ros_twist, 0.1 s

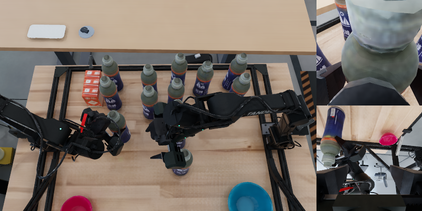R -84 31 309, -14 71 -69, -98 -18 1, 79. L 26 162 183, 59 -60 -54, -71 -70 0, 64. Camera -293 4 1018, 42 1 -91, -1 -100 -1

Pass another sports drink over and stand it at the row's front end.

right_twist: {linear: {x: 0.000, y: 0.000, z: 0.000}, angular: {x: 0.00, y: 0.00, z: 0.00}}
right_gripper: {position: 0.080}
left_twist: {linear: {x: 0.028, y: 0.015, z: -0.018}, angular: {x: -0.02, y: 0.02, z: 0.20}}
left_gripper: {position: 0.023}
